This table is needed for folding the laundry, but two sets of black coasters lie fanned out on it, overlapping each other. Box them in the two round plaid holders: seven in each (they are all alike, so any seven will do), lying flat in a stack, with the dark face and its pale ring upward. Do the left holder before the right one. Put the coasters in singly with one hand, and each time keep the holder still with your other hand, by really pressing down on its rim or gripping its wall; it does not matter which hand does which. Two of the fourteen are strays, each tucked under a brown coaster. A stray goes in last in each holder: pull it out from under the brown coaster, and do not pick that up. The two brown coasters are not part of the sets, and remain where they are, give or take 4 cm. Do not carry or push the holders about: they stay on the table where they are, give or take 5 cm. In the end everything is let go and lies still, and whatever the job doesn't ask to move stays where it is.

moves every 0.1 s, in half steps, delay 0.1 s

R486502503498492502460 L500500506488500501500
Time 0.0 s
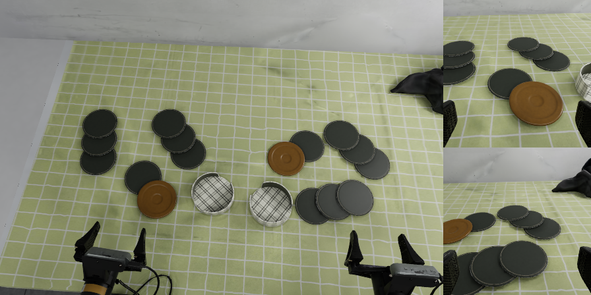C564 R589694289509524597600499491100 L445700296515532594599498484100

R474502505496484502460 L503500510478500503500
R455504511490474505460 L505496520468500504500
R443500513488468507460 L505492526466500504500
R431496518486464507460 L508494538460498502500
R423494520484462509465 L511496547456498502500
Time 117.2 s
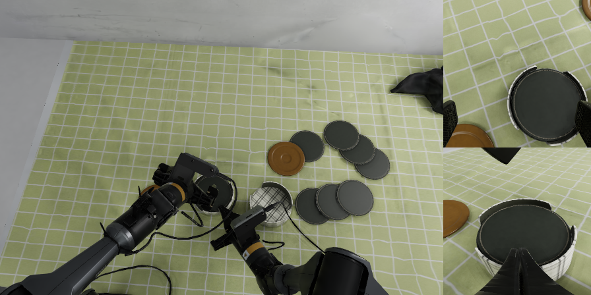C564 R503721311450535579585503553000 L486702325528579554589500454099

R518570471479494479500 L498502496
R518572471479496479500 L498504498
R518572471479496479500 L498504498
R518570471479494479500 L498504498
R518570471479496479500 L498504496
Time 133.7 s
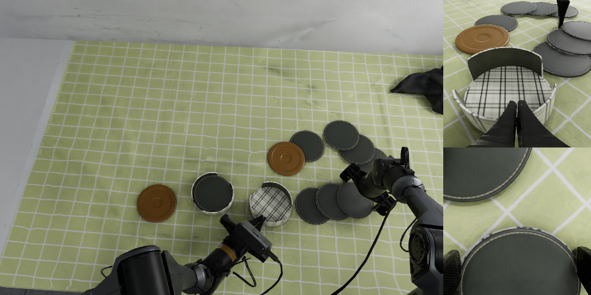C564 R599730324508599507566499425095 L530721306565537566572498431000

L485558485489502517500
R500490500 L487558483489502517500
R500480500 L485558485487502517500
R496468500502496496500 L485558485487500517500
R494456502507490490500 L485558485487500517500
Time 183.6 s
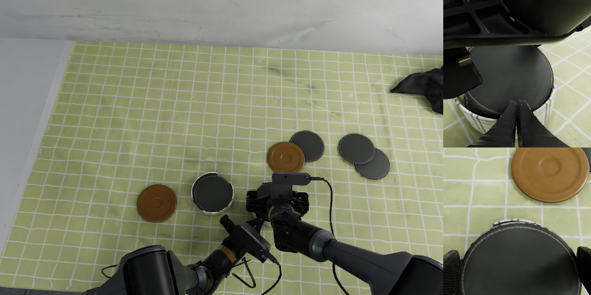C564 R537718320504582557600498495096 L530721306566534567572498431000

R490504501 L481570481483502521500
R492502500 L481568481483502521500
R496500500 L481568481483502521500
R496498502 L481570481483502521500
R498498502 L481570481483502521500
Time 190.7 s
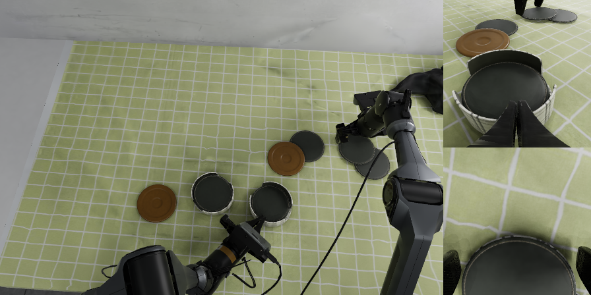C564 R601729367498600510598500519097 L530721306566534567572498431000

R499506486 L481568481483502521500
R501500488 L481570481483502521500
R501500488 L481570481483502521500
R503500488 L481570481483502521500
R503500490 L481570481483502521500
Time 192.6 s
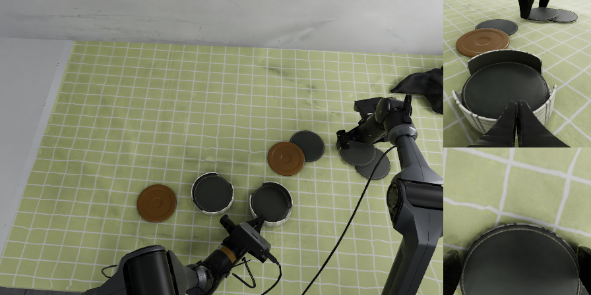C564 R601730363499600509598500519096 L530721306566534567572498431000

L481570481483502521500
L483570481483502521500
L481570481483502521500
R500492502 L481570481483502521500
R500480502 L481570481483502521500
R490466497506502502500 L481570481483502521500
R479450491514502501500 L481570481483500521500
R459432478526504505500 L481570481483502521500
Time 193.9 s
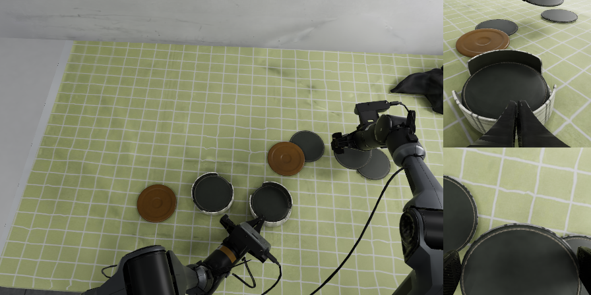C564 R591715355498595530599499512096 L530721306566534567572498431000

R443482481512504503500 L481570481483502521500
R434488474510504501500 L481570481483502521500
R422490466510506501500 L481570481483502521500
R441492477508502500500 L481570481483500521500
R443492477508502500500 L481570481483502521500
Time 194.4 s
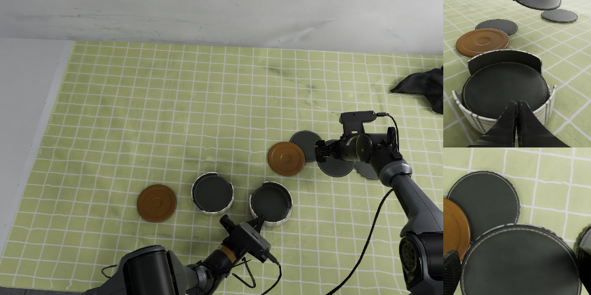C564 R578712348497593537600500508096 L530721306566534567572498431000

R436494471510502499500 L481570481483502521500
R422494464510506501500 L483570481483502521500
R441494477508504502500 L481570481483502521500
R441494477508504500500 L481570481483502521500
R434494472508502500500 L481570481483502521500
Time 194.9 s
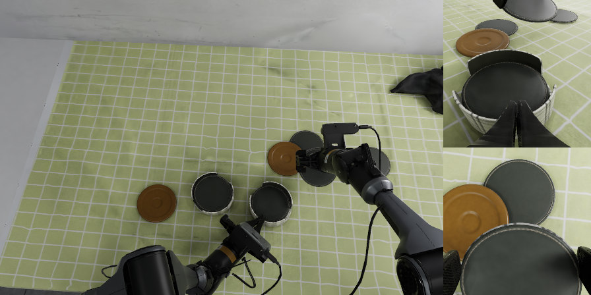C564 R566711342499591542600499504096 L530721306566534567572498431000

R422494462508504500500 L481570481483502521500
R443494475506502502500 L481570481483502521500
R443496475508504502500 L481570481483502521500
R436496469508504500500 L481570481483502521500
R422498462508506500500 L481570481483502521500
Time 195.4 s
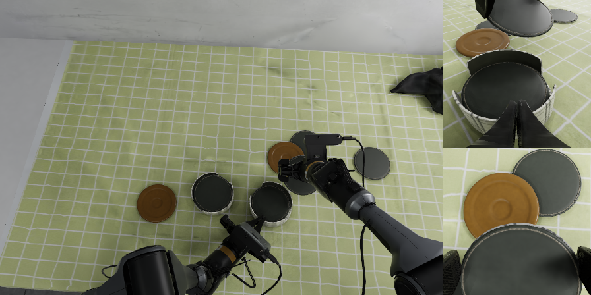C564 R554711336501589545600499501096 L530721306566534567572498431000

R444496473506504500500 L481570481483502521500
R450500471504504498500 L481570481483502521500
R448506467504504496500 L481570481483502521500
R452506469504504498500 L481570481483502521500
R461512474 L481570481483500521500
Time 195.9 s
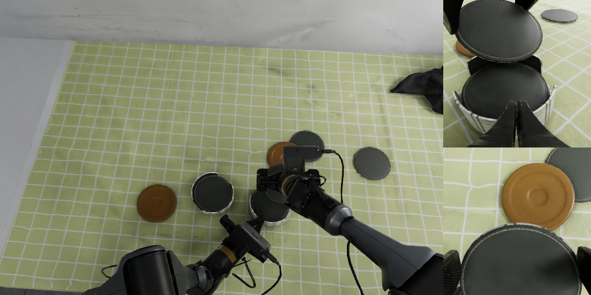C564 R541710330500587550600501498096 L530721306566534567572498431000

R467520478500504496500 L481570481483500521500
R479528477500502494500 L481570481483502521500
R489532479500502494500 L483570481483502521500
R497524486500500494500 L481570481483502521500
R499522486 L481570481483502521500
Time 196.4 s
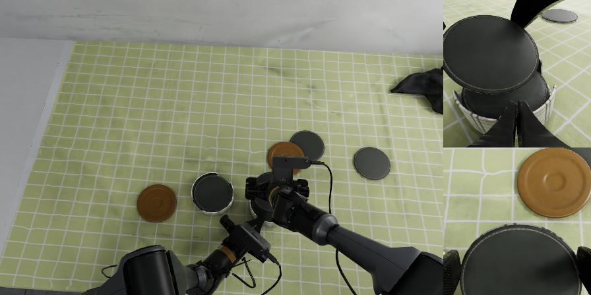C564 R536714325502586551600501495096 L530721306566534567572498431000

R497518484 L481570481483502521500
R495520484 L481570481483502521500
R493514488 L481570481483502521500
R493512488 L481570481483502521500
R493514486 L481570481483502521500
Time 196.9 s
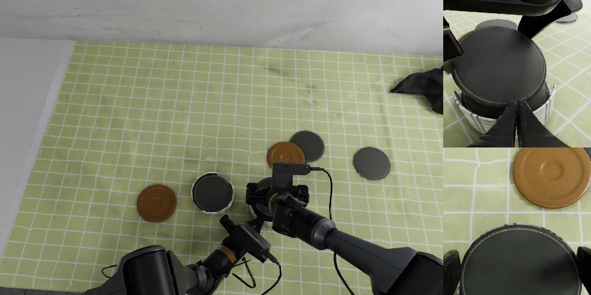C564 R537716323503586551600500495096 L530721306566534567572498431000

R493516484 L481570481483500521500
R493514484 L481570481483500521500
R493510490 L481570481483502521500
R494506494 L483570481483502521500
R494504496 L481570481483502521500
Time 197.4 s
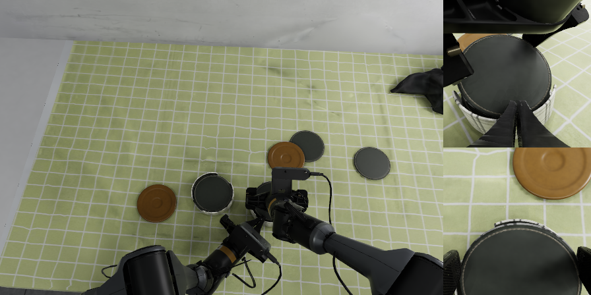C564 R537718321503586551600500495096 L530721306566534567572498431000

R496504496 L481570481483502521500
R496504496 L481570481483502521500
R496504498 L481570481483502521500
R494504498 L481570481483502521500
R494504498 L481570481483502521500
R496504498 L481570481483502521500
R496504498 L481570481483502521500
R496504498 L481570481483502521500
R496504498 L481570481483502521500
R496504498 L481570481483502521500
R496504498 L481570481483502521500
R498502498 L481570481483502521500
L481570481483500521500
L481570481483500521500
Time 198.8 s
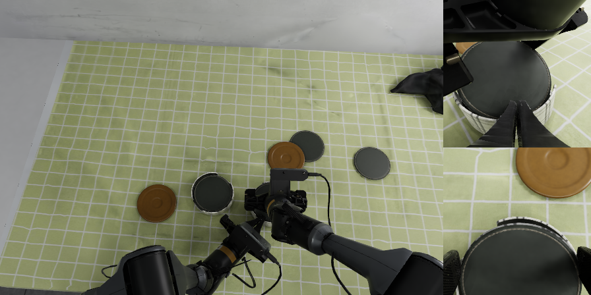C564 R536719320503586551600499496096 L530721306566534567572498431000

L481570481483502521500
R498500500500500500514 L481570481483502521500
L481570481483502521500
L481570481483502521500
L481570481483502521500
L481570481483502521500
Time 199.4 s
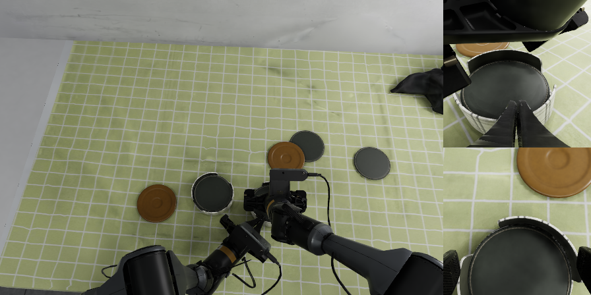C564 R536719320503586551600499497098 L530721306566534567572498431000

L481570481483502521500
R519482511498502500500 L481570481483502521500
R539466520494502500500 L481570481483502521500
R572464536492502500500 L481570481483502521500
R599466547490504501500 L481570481483502521500
R615482554488502501500 L481570481483502521500
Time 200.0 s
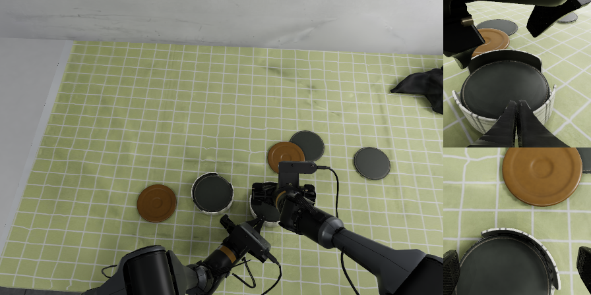C564 R543716324504588547600499495098 L530721306566534567572498431000

R617490556488502501500 L481570481483502521500
R615496560488500503500 L481570481483502521500
R616498562490500505500 L481570481483500521500
R616502562490498505500 L481570481483500521500
R618504562488498503500 L481570481483502521500
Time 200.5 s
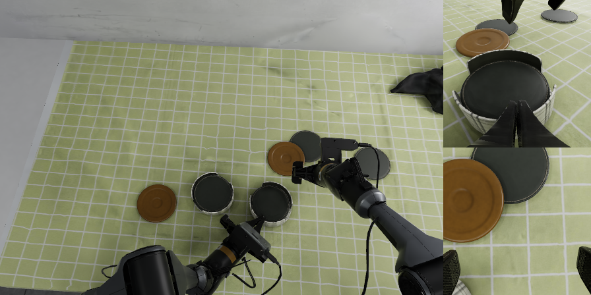C564 R568715335505592538600498491098 L530721306566534567572498431000

R619506559488500503500 L481570481483502521500
R621506555486500503500 L481570479483502521500
R619510553484500503500 L481570481483502521500
R619512553484500503500 L481570481483502521500
R609518548480500503500 L481570481483502521500
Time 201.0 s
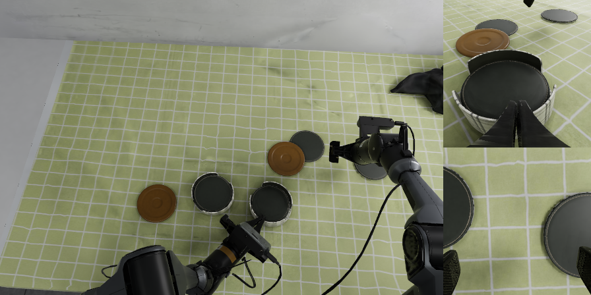C564 R591717347504595530600499491098 L530721306566534567572498431000

R598524541478502503500 L481570481483500521500
R572526528478502505500 L481570481483502521500
R551526519480500505500 L481570481483502521500
R527514509486500505495 L481570481483502521500
R512504503494500502495 L481570481483502521500
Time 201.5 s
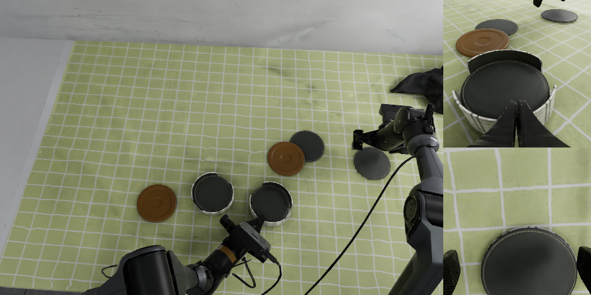C564 R610723356503599514599499489097 L530721306566534567572498431000

R504496500498500502495 L481570481483502521500
R504494500 L481570481483502521500
R502494500 L481570481483502521500
R502494502 L481570481483502521500
R504494502 L481570481483502521500
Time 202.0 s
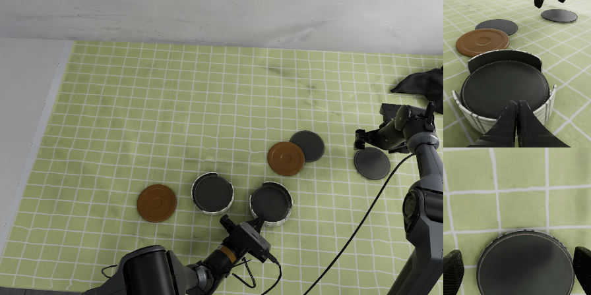C564 R611724357502599513599499489092 L530721306566534567572498431000

R504494500 L481570481483500521500
R502494500502500502506 L481570481483502521500
R502494500502500502506 L481570481483502521500
R504496500 L481570481483502521500
R502496498 L481570481483502521500
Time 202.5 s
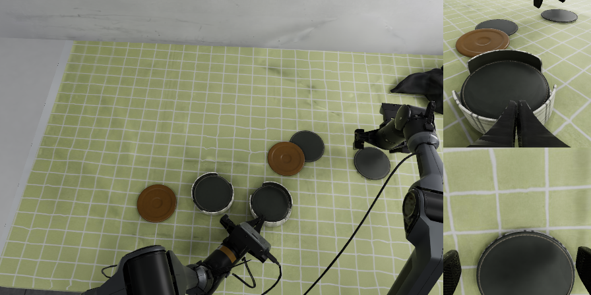C564 R611724357502599513599499489097 L530721306566534567572498431000

R502494498 L481570481483502521500
R502496498 L481570481483502521500
R502496498 L481572481483502521500
R502496498 L481570481483502521500
R502496498 L481570481483502521500
R502496498 L481570481483502521500
R502496498 L481570481483502521500
R502496498 L481570481483502521500
R502496500 L481570481483500521500
R500496500 L481570481483502521500
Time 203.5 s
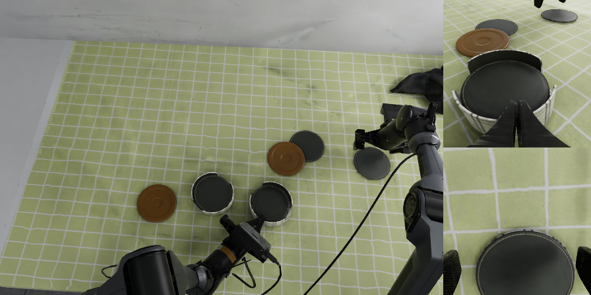C564 R611724356501599513599500489097 L530721306566534567572498431000

R500494500 L481570481483502521500
R500496500 L481570481483502521500
R500496500 L481570481483502521500
R500496500 L481570481483502521500
R500494500 L481570481483502521500
R500496500 L481570481483502521500
L481570481483500521500
L481570481483500521500
L481570481483502521500
R506510504 L483570479483502521500
R513524509 L481570481483502521500
R512532507 L481570481483502521500
R508538508 L481570481483502521500
R504528504 L481570481483502521500
R500522498 L481570481483502521500
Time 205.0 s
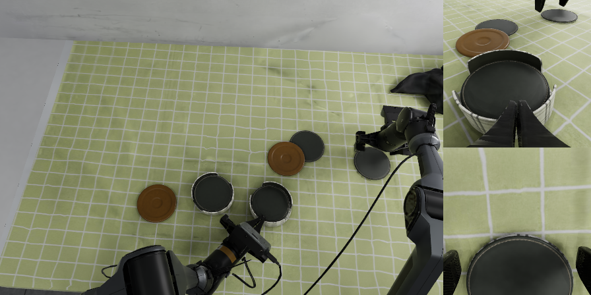C564 R613727357501599512599500489097 L530721306566534567572498431000

R499516490 L481570481483502521500
R499510488 L481570481483502521500
R502502492 L481570481483500521500
R502498492 L481570481483502521500
R499498490 L481570481483502521500
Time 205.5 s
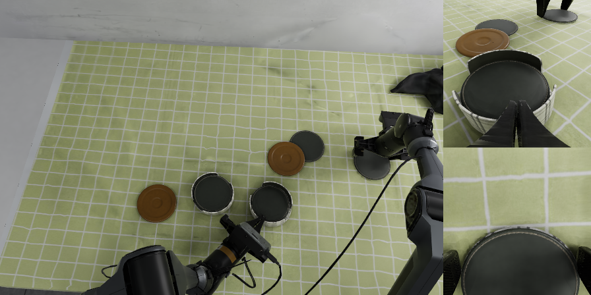C564 R612730354501599512599500489097 L530721306566534567572498431000

R500498492 L481570481483502521500
R500500494 L481570481483502521500
R502500496 L481570481483502521500
R502500500502500498495 L481570481483502521500
R502500502500500498495 L481570481483500521500
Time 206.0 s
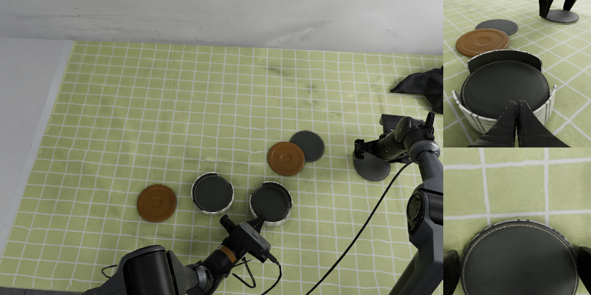C564 R612730352501599512599500489097 L530721306566534567572498431000

R502500502500500498490 L481570481483502521500
R500500502500500500490 L481570481483502521500
R500500504500500500490 L481570481483502521500
R500500500500500500492 L481570481483502521500
L481570481483502521500
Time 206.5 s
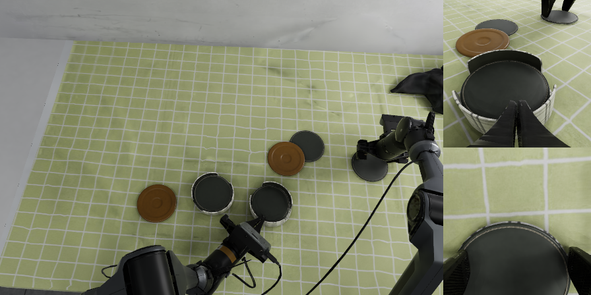C564 R612730352501599512599500489080 L530721306566534567572498431000

L481570481483500521500
L481570481483502521500
L481570481483502521500
R500500500500500500522 L481570481483502521500
R500500500500500500522 L481570481483502521500
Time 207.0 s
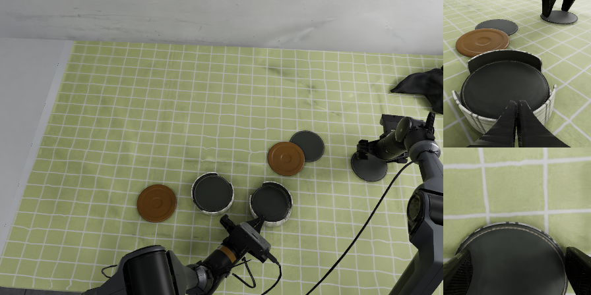C564 R612730352501599512599500489083 L530721306566534567572498431000

R500500500500500500510 L481570481483502521500
L481570481483502521500
L481570481483502521500
L481570481483500521500
R499490510 L481570481483502521500
R497480518 L481570481483502521500
R491470521 L481570481483502521500
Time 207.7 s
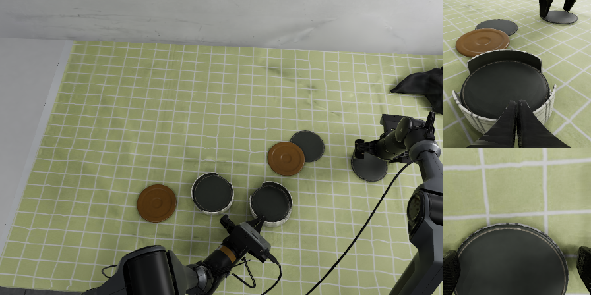C564 R612729352501599513599500489098 L530721306566534567572498431000

R483470515500500498500 L481570481483502521500
R484482507500500498495 L481570481483502521500
R488490505500500498495 L481570481483502521500
R494492506500500498495 L481570481483500521500
R496494506 L481570481483500521500
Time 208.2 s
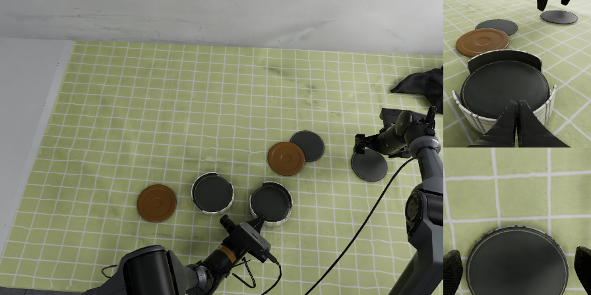C564 R611725354501599512599500490094 L530721306566534567572498431000

R498494506 L481570481483502521500
R496494506 L481570481483502521500
R496496506 L481570481483502521500
R496496506 L481570481483502521500
R496496506502500500506 L481570481483502521500
R496496506502500500506 L481570481483502521500
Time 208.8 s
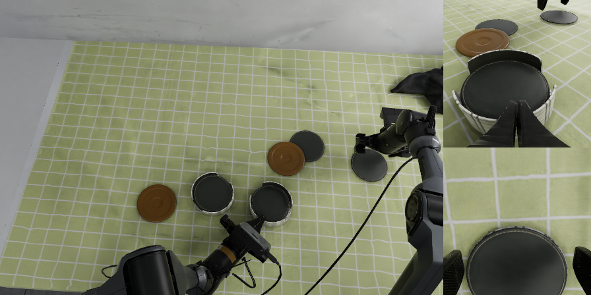C564 R611725354501599512599500490093 L530721306566534567572498431000

R498496504 L481570481483500521500
R496496504 L481570481483500521500
R496496504 L481570481483502521500
R496498504 L481570481483502521500
R496496504 L481570481483502521500
R494496504 L481570481483502521500
R494496504 L481570481483502521500
R496496504 L481570481483502521500
R496496504 L481570481483502521500
R496496504 L481570481483502521500
R496496504 L481570481483500521500
R494496504 L481570481483502521500
R496496504 L481570481483502521500
R498498504 L481570481483502521500
R498498504 L481570481483502521500
R498498504 L481570481483502521500
R498498504 L481570481483502521500
R498498504 L481570481483502521500
R496498502 L481570481483500521500
L481570481483502521500
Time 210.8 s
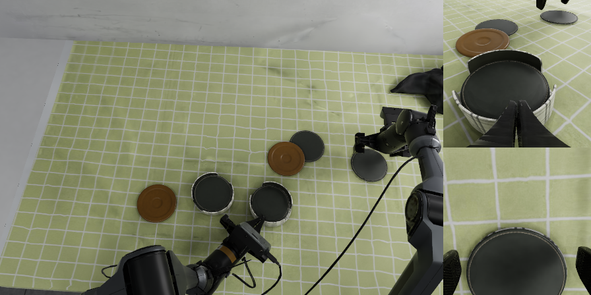C564 R611724354501599513599500490097 L530721306566534567572498431000

L481570481483502521500
L481570481483502521500
L481570481483500521500
R498504502 L481570481483502521500
R498510504 L481570481483502521500
R498516504500502498500 L481570481483502521500
R498520506 L481570481483502521500
R498522506 L481570481483502521500
R502524506 L481570481483500521500
R504524504 L481570481483500521500
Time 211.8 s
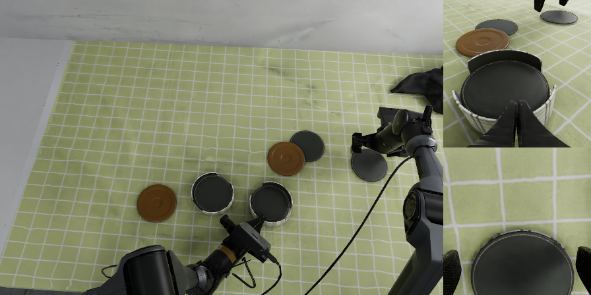C564 R610726355502599512599500489097 L530721306566534567572498431000

R504526502 L481570481483502521500
R504526500 L481570481483502521500
R504528498 L481570481483502521500
R502530498 L481570481483502521500
R502532498 L481570481483502521500
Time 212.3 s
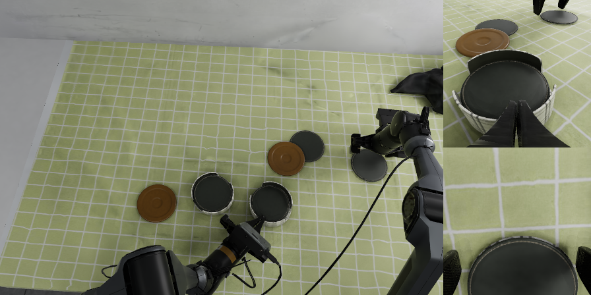C564 R610728355502599513599500489097 L530721306566534567572498431000

R502532498 L481570481483502521500
R502532498 L481570481483502521500
R502532498 L481570481483502521500
R502538496 L481570481483502521500
R500500500500500500500 L481570481483500521500
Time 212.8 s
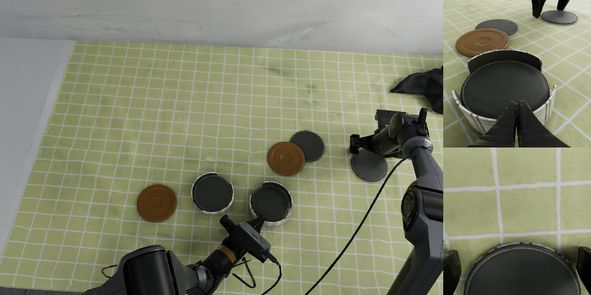C564 R610730356502599515599499489097 L530721306566534567572498431000

R500500500 L481570481483500521500
R500504498 L481570481483502521500
L481570481483502521500
R500504500 L481570481483502521500
R500506500 L481570481483502521500
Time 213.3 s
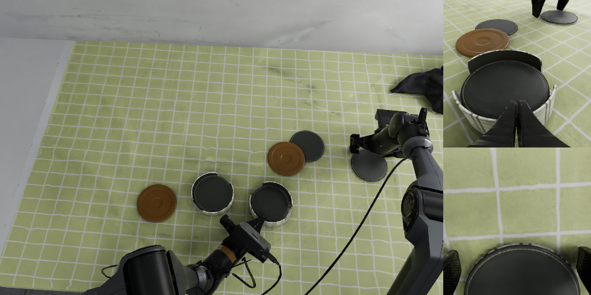C564 R610730356502599515599499489097 L530721306566534567572498431000

R499506490 L481570481483502521500
R499506484 L481570481483500521500
R501506478 L481570481483500521500
R501504486 L481570481483502521500
R501504486500500498500 L481570481483502521500
R501504484 L481570481483502521500
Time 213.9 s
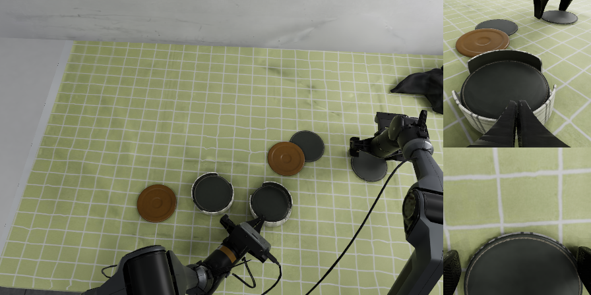C564 R609730354502599513599499489097 L530721306566534567572498431000

R501504482498500498500 L481570481483502521500
R503504484 L481570481483502521500
R503504488 L481570481483500521500
R504504492 L481570481483502521500
R504504496500498498495 L481570481483502521500
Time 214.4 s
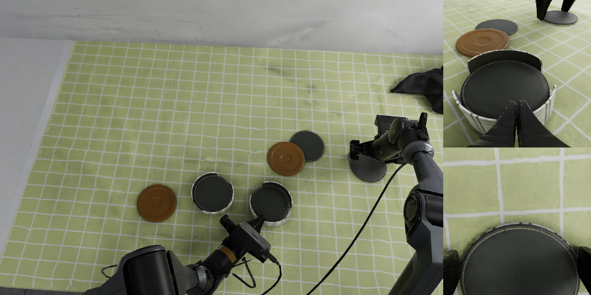C564 R609730351502599512599499489097 L530721306566534567572498431000

R504504496500498498495 L481570481483502521500
R504504496500498498490 L481570481483500521500
R504504496500500498495 L481570481483502521500
R504504498500500498495 L481570481483502521500
R504504498500500498495 L481570481483502521500
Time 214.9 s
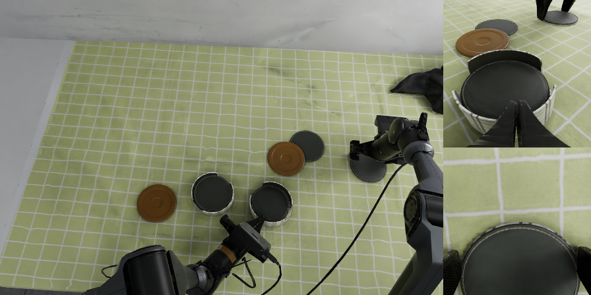C564 R609730351502599512599499489096 L530721306566534567572498431000

R504504496500500498505 L481570481483502521500
R506504496 L481570481483502521500
R506504496 L481570481483500521500
R504504498 L481572481483500521500
R504504498 L481572481483502521500
R504504496 L481570481483502521500
R506504496 L481570481483502521500
R504504496 L481570481483502521500
R504504498 L481570481483502521500
R504504496 L481570481483502521500
R504504496 L481570481483500521500
R506502498 L481570481483502521500
R506504496 L481570481483502521500
R504504496 L481570481483502521500
R504504498 L481570481483502521500
R504504498 L481570481483502521500
R506504496 L481570481483502521500
R506504496 L481570481483500521500
R504504496 L481570481483500521500
R504504498 L481570481483502521500
R504504498 L483570481483502521500
R504504496 L481570481483502521500
R506504496 L481570481483502521500
R506504496 L481570481483502521500
R504494496 L481570481483500521500
R504484496 L481570481483502521500
R492468492506498498500 L481570481483502521500
R477454489512498497500 L481570481483502521500
R453440481518496497500 L481570481483502521500
R433432478524496497500 L481570481483502521500
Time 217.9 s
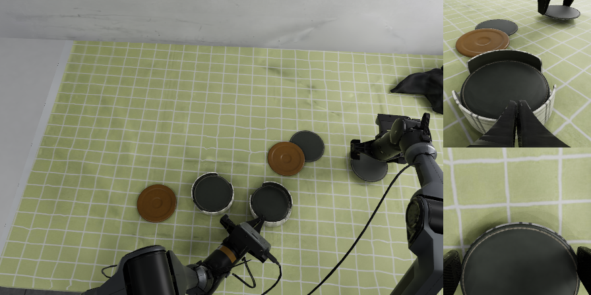C564 R607724350503599516599499490096 L530721306566534567572498431000

R425442478524496497500 L481570481483502521500
R425456478520498497500 L481570481483500521500
R427468478518498499500 L481570481483502521500
R453482485512500499500 L481570481483502521500
R451490485510500499500 L483570481483502521500
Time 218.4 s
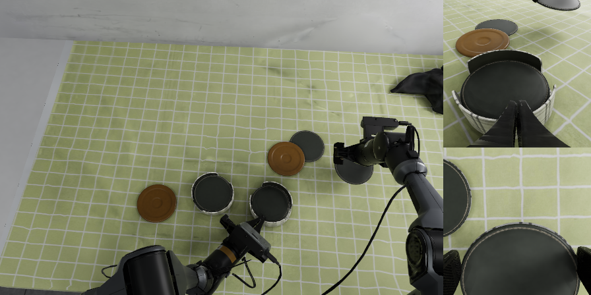C564 R592714345504596527600499492096 L530721306566534567572498431000

R441496481508500498500 L481570481483502521500
R427498478508498498500 L481570481483502521500
R447498485508498500500 L481570481483500521500
R447498485508498500500 L481570481483500521500
R439498483508498500500 L481570481483502521500
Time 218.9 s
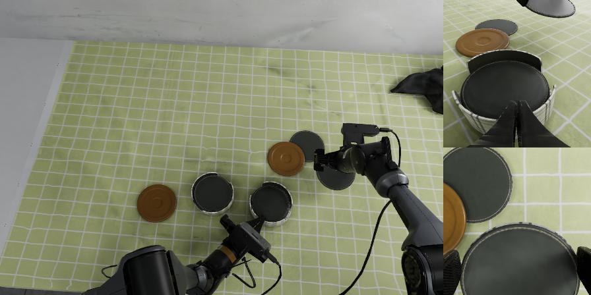C564 R579713340504595531600499493096 L530721306566534567572498431000

R425500478508498500500 L483568481483502521500
R447500485506500500500 L483568481483502521500
R447500485506500500500 L481570481483502521500
R439500481506500500500 L481570481483502521500
R425500476508498500500 L481568481483502521500
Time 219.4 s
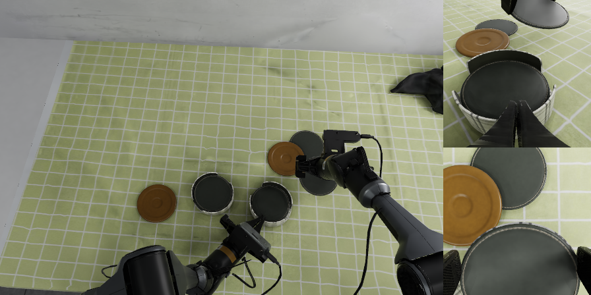C564 R566713336504594534600498493096 L530721306566534567572498431000

R447500483506498500500 L481568481483500521500
R447500483 L481570481483500521500
R439500479506498500500 L481570481483502521500
R429502476506498500500 L483568481483502521500
R451504481 L483568481483502521500
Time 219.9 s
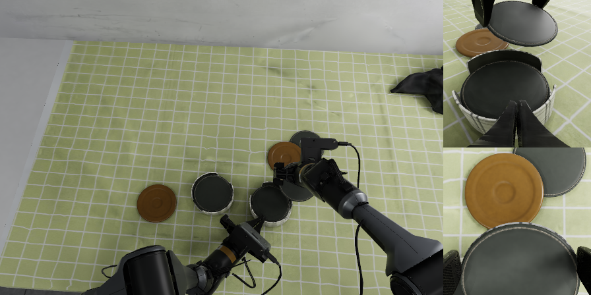C564 R551712332503592538600499495096 L530721306566534567572498431000

R461506484 L481570481483502521500
R465508486502500498500 L481568481483502521500
R465508488 L481568481483500521500
R467508490 L481568481483502521500
R474506493 L481568481483502521500
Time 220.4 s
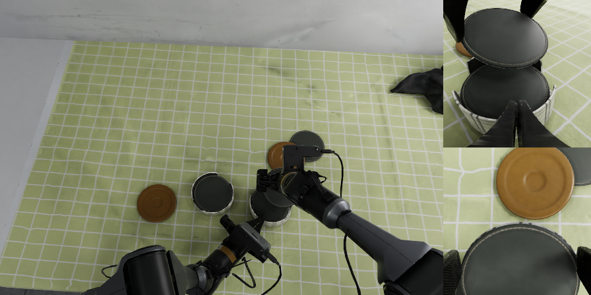C564 R542712328503592540600499495096 L530721306566534567572498431000

R486506497 L483568481483502521500
R490508499 L481568481483502521500
R490508499500498496500 L481568481483502521500
R486508497 L481568481483502521500
R486508497 L481568481483500521500
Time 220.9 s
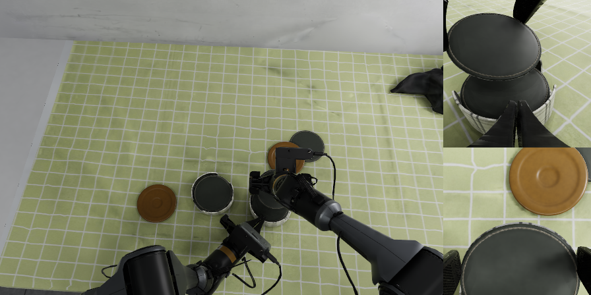C564 R538713327502591541600500495096 L530721306566534567572498431000

R486508497 L481568481483502521500
R492508498 L481568481483502521500
R496506500 L483568481483502521500
R500506502 L481568481483502521500
R502504502 L481568481483502521500
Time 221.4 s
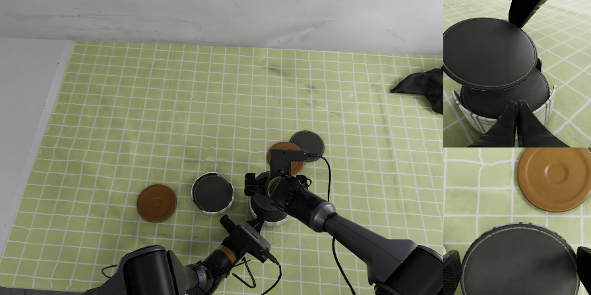C564 R535713326502591541600499496096 L530721306566534567572498431000

R502504502 L481568481483500521500
R502504502 L481568481483502521500
R502504502 L481568481483502521500
R502504502 L483568481483502521500
R502504502 L481568481483502521500
L481568481483502521500
L481568481483502521500
L481568481483502521500
